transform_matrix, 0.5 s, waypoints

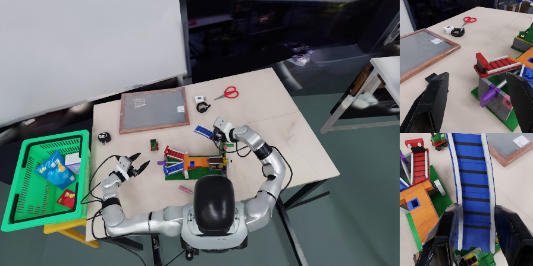R 369 -11 197, 36 68 -64, 88 -48 -2, 35. L 268 296 175, 74 -65 -18, -66 -75 1, 53. Camera -153 31 1095, 51 2 -86, -1 -100 -2
right matrix: 0.319 0.876 0.362 0.369 0.553 -0.483 0.679 -0.011 0.770 -0.017 -0.638 0.197; gripper: 0.035
left matrix: 0.136 -0.660 0.739 0.268 -0.112 -0.751 -0.651 0.296 0.984 0.006 -0.175 0.175; gripper: 0.053

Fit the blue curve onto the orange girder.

right matrix: -0.060 0.998 -0.023 0.296 0.741 0.060 0.669 0.052 0.669 0.024 -0.743 0.137; gripper: 0.000
left matrix: 0.135 -0.661 0.739 0.268 -0.112 -0.751 -0.651 0.296 0.985 0.005 -0.175 0.175
